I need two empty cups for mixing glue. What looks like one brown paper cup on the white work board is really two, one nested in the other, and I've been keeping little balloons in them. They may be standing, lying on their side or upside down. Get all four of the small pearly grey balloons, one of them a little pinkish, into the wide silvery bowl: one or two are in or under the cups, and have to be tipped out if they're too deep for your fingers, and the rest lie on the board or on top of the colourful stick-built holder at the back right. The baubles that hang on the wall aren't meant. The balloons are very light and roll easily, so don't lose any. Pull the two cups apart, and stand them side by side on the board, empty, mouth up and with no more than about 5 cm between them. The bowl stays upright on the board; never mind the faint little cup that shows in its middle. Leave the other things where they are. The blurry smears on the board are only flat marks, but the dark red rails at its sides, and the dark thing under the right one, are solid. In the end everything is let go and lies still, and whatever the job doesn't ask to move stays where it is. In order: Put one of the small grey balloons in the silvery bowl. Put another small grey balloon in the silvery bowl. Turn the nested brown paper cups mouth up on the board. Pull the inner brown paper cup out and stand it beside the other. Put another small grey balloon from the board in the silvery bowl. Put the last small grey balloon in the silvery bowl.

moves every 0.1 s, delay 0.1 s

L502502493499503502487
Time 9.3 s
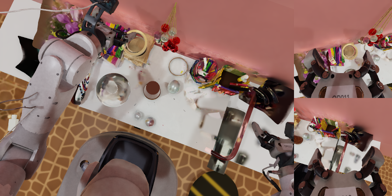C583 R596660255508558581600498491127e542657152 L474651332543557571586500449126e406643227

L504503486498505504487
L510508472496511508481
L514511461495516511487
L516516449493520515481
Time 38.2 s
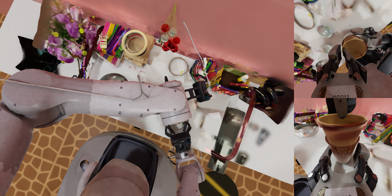C583 R521704263475504597597500525070e522656138 L521687268517598506531500405003e435608264

L502465501
L502466501
L501475500e499477509
L501483501e499478508
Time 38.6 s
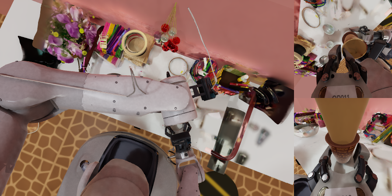C583 R521704263475504597597500525070e522656138 L522674268517598505531499405003e434602267

L499493503
L499498501
hold
hold
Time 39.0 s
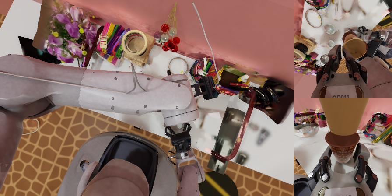C583 R521704263475504597597500525070e522656138 L522671268517598506531500405003e434598268

hold
R500500500500500500514 L495500500
R500500500500500500514 L491500500
R501500497500500500513 L481500500
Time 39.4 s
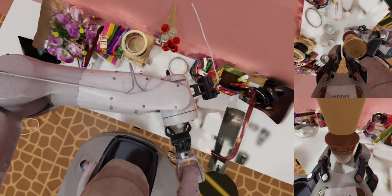C583 R521704263475504597597500525078e522656138 L521671268517598506531500405003e432597269

R502499494500500500506 L474499499
R505497484 L466503498e468490506
R508495476 L462506497e465489505
R514490468497501499515 L464514499
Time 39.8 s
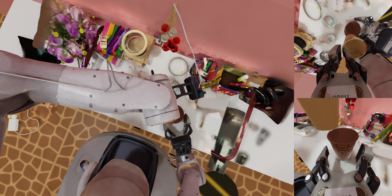C583 R522703259475504597597500525087e522655134 L510671268518598506532500405003e422596270

R519484465494501499515 L470521498
R528472469489502497517 L478533497
R534464473485502495509 L484540497
R536457482485502495505 L490541497
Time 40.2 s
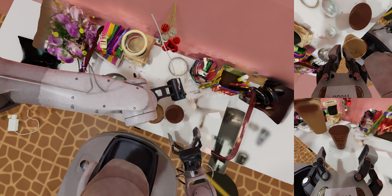C583 R530697246476518595597502524106e520649121 L500680268518598507531501405003e413597270

R534460487485502495500 L493538499
R526468493490502495500e507494489 L497529498
R519477495494502496500e516496489 L498522498
R508490497497500498500 L500513499499500500528
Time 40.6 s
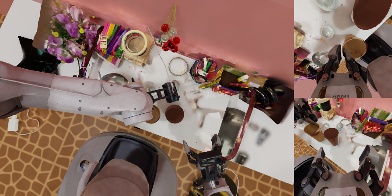C583 R542684242480537591598501521109e519645115 L498693267518598506531500405003e413603268

R503495500 L499508499499500500528
L500504499500500500520
Re505499497 L500502499500500500505
Re505499497
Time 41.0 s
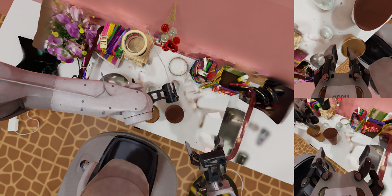C583 R543682241480538590598500521109e521645114 L498696267518598506531500405029e414604268

hold
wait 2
L500497500
L500492500
L499481503500503498520
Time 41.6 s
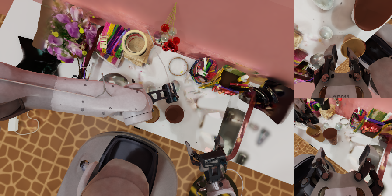C583 R543682241480538590598500521109e523645113 L497695267518598506531500405030e413604268

L500473507500505496520
L499472516500511492535
L498473522501516489525
L495490531502519486517
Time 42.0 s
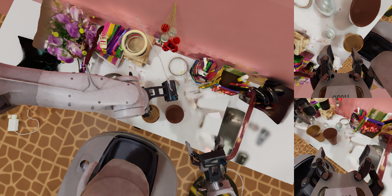C583 R543682241480538590598500521109e523645113 L497687270526597502519497402063e408599268

L495504533501522484506
L492526531500519488500
L495540526500516490500
L499542515500511493500e511525494
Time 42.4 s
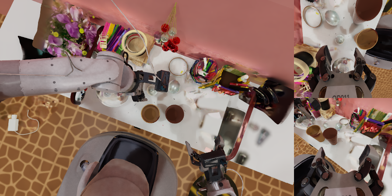C583 R543682241480538590598500521109e523645113 L497690282546589493488499401075e400599267

L500537510499506496500e513524494
L505524503499502498500
L505515502
L505506500
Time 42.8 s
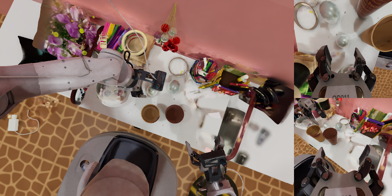C583 R543682241480538590598500521109e523645113 L497703286550586489479499402075e405606265

L501502500
hold
hold
L502503499
L504506499
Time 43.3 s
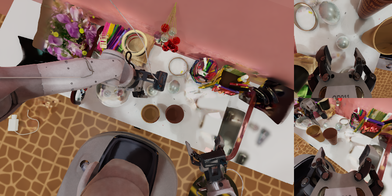C583 R543682241480538590598500521109e523645113 L498704286550586489479499402075e407607265

L507511497
L509516497
L510518496
L509517497
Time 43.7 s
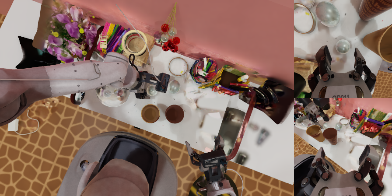C583 R543682241480538590598500521109e523645113 L501708285550586489479499402075e410610265

L506512499
L504508499
L502502500500500500460
L501499499500501500460
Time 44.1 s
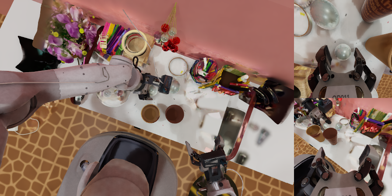C583 R543682241480538590598500521109e523645113 L503713284550586489479499402069e414612264

L500498500500500500469
L500498500500500500488
L500498501500500500493
L501498501500500500493
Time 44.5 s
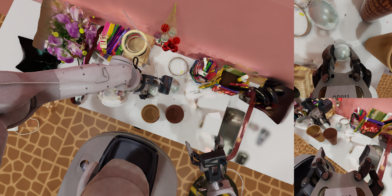C583 R543682241480538590598500521109e523645113 L503713284550586489479499402040e414612264

L501499501500500500493
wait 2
L500494499
L499489499
L494478498
L489470497500499499490
L478463496500499497490
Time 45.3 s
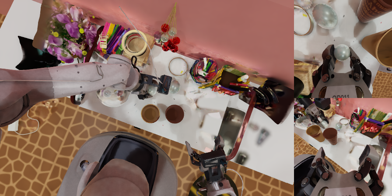C583 R543682241480538590598500521109e523645113 L501707283549586489480499402040e409609264

L468459494500498497490
L454468494500497497490
L448476492499497496490
L443494492499497497490
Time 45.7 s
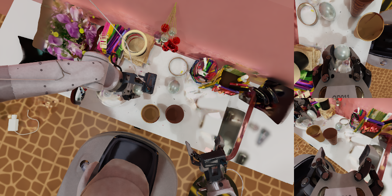C583 R543682241480538590598500521109e523645113 L487693281553584490483499401040e390600262

L443509490499497497490e456494474
L452523489498497498490e470502478
L462529491498497498490
L478528495
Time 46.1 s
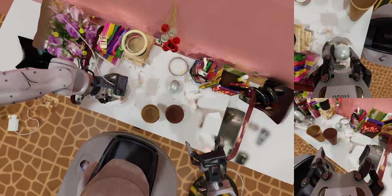C583 R543682241480538590598500521109e523645113 L467696279558581492486500401040e375597254

L485527497
L495517498500500500516
L497511498500500501516
L499505499500500501511
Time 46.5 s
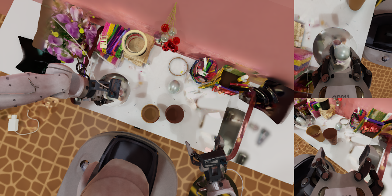C583 R543682241480538590598500521109e523645113 L462704278558581492487499401048e375600253

L499503499
L499502499
L499502499
L499502499
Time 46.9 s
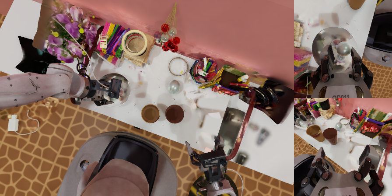C583 R543682241480538590598500521109e523645113 L462705278558581492487499401054e375600253

L499502499
L499502499
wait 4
L500497500
L500493500
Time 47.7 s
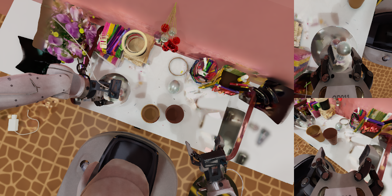C583 R543682241480538590598500521109e523645113 L462705277558581492487499401054e375600253

L497482501
L496472502
L503462504501497498509
L510458504501495498509
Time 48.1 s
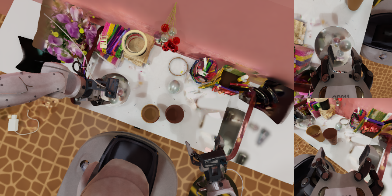C583 R543682241480538590598500521109e523645113 L460698277557582492488499401055e372597252

L528463505501491498513
L542469507501487497509
L558480504501485496513
L565490505501483496509
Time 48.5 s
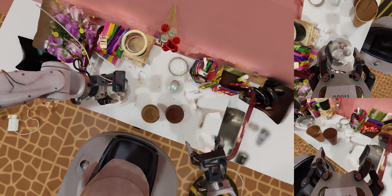C583 R543682241480538590598500521109e523645113 L472686281559580503506500400071e373595253

L570501502500483496507
L568509502500482496500e546543510
L562519503500483497500e550545503
L559524504499484497500
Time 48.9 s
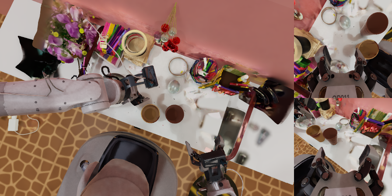C583 R543682241480538590598500521109e523645113 L498688283560577521532501405079e389608258

L547526506499488498500
L537525506499492498500
L522519507500495499500
L512513505
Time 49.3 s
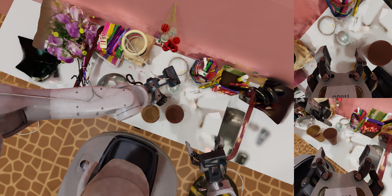C583 R543682241480538590598500521109e523645113 L516698285559576529546499411079e406620258

L505505504
L502501501
hold
hold
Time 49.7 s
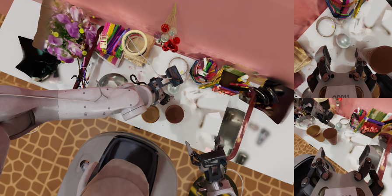C583 R543682241480538590598500521109e523645113 L518700286558576530547499412079e410622257

hold
L502502501
L504504502
L507509503
L509513504
L512517506
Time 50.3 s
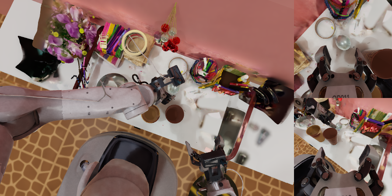C583 R543682241480538590598500521109e523645113 L520702287559575530547499412079e413623256

L513519507
L511517506
L508515505
L505510503
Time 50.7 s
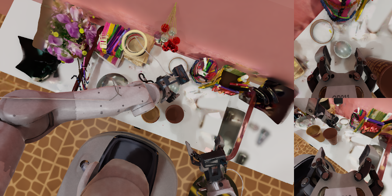C583 R543682241480538590598500521109e523645113 L525709290559575530547499412079e420625255

L502507501
L501502500500500501461
L500499500500500501461
L500498500500500500473
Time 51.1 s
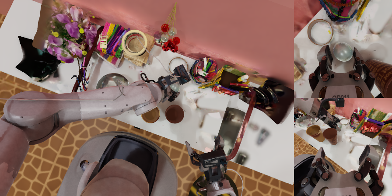C583 R543682241480538590598500521109e523645113 L526711290558576530547499412058e423626254

L500498501500500500491
L499499501500500500492
L500499501500500500492
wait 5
L499495500
L498491500
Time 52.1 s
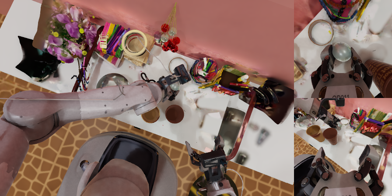C583 R543682241480538590598500521109e523645113 L526710290558576530547499412049e422625255

L491483502
L485477502
L472474503500497500490
L463473502499496501490
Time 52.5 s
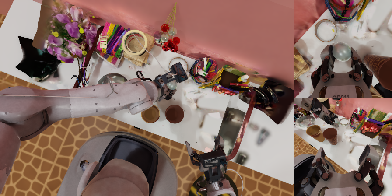C583 R543682241480538590598500521109e523645113 L521703291557576530547499412049e415622257

L450478501499496501490
L444481501499496501490
L438488500499495502490
L438490499499495502490e448485484
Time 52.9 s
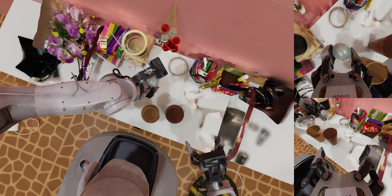C583 R543682241480538590598500521109e523645113 L500695292554578532553499415049e395616257

L437493499499495502490e450485480
L437496499498495502490
L445503499498496502490
L451509500499496502490
